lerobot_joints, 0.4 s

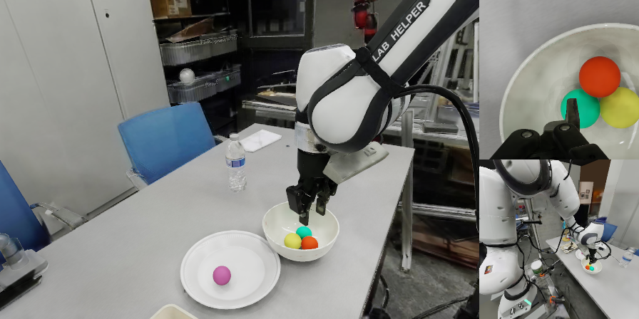R joints -4 17 -5 -131 3 148 9, 526 -83 119, 1 1 -100, 36 93 1, 52. Camera 361 412 519, 51 -73 -45, -84 -55 -7
{"j1.pos": -3.9, "j2.pos": 16.6, "j3.pos": -5.1, "j4.pos": -131.4, "j5.pos": 3.0, "j6.pos": 148.4, "j7.pos": 9.4, "grip.pos": 59}

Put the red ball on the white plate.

{"j1.pos": -4.5, "j2.pos": 24.9, "j3.pos": -4.3, "j4.pos": -130.1, "j5.pos": 4.1, "j6.pos": 155.0, "j7.pos": 8.8, "grip.pos": 58}
